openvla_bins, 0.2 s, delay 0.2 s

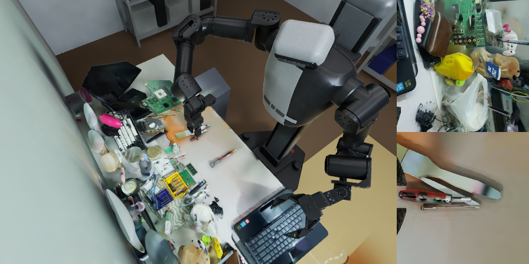R -23 9 1199, -1 53 85, 69 62 -38, 27. L 288 338 837, -77 53 36, -32 -81 50, 92. Camera 1085, 0 -53 -85

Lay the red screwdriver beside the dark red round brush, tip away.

127 128 129 128 128 130 76 128 128 128 128 128 128 255
